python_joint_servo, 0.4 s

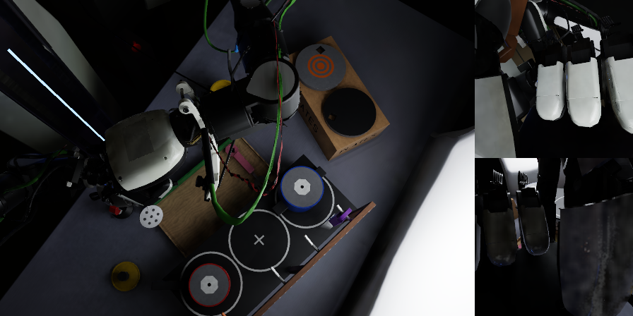R joints -59 -72 35 -156 -69 -82, 363 -65 253, 88 -35 30, -45 -81 36, 15, tips 45 91 67, 47 51 72, 22 74 7, 36 73 -8, 46 74 -26. L joints -4 -86 90 100 -84 -17, 347 -49 270, -60 -1 -80, -43 -84 33, 14, tips 47 -88 63, 46 -47 67, 24 -71 8, 36 -69 -6, 50 -67 -21. Camera 542 -80 833, -16 23 -96, 82 58 0
right.servo_j([-1.031, -1.258, 0.616, -2.731, -1.199, -1.427])
right.gripper.move(0.015)
right.move_thumb(0.045, 0.091, 0.067)
right.move_index(0.047, 0.051, 0.072)
right.move_middle(0.022, 0.074, 0.007)
right.move_ring(0.036, 0.073, -0.008)
right.move_little(0.046, 0.074, -0.026)
left.servo_j([-0.068, -1.493, 1.565, 1.747, -1.470, -0.299])
left.gripper.move(0.014)
left.move_thumb(0.047, -0.088, 0.063)
left.move_index(0.046, -0.047, 0.067)
left.move_middle(0.024, -0.071, 0.008)
left.move_ring(0.036, -0.069, -0.006)
left.move_little(0.050, -0.067, -0.021)

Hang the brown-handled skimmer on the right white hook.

right.servo_j([-1.031, -1.258, 0.616, -2.731, -1.197, -1.427])
right.gripper.move(0.000)
left.servo_j([-0.070, -1.493, 1.566, 1.741, -1.472, -0.299])
left.gripper.move(0.041)
left.move_thumb(0.047, -0.098, 0.066)
left.move_index(0.047, -0.039, 0.069)
